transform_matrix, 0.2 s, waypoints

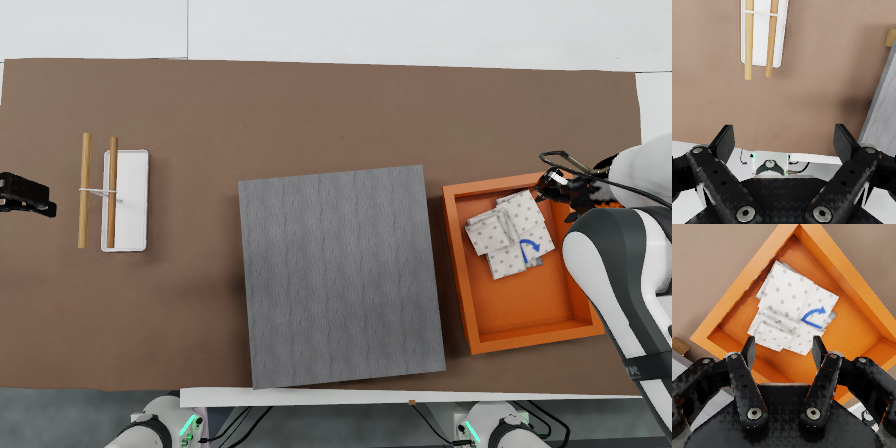R 525 -413 218, -2 -8 -100, -61 -79 8, 62. L 485 447 352, -18 -5 -98, 15 -99 2, 88. Camera 433 -1 884, 9 -1 -100, 1 -100 1
right matrix: 0.789 -0.614 -0.022 0.525 -0.614 -0.785 -0.083 -0.413 0.033 0.079 -0.996 0.218; gripper: 0.062
left matrix: 0.971 0.153 -0.183 0.485 0.147 -0.988 -0.049 0.447 -0.188 0.021 -0.982 0.352; gripper: 0.088

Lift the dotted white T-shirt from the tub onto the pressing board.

right matrix: 0.691 -0.723 0.015 0.514 -0.717 -0.688 -0.117 -0.393 0.095 0.070 -0.993 0.197; gripper: 0.055
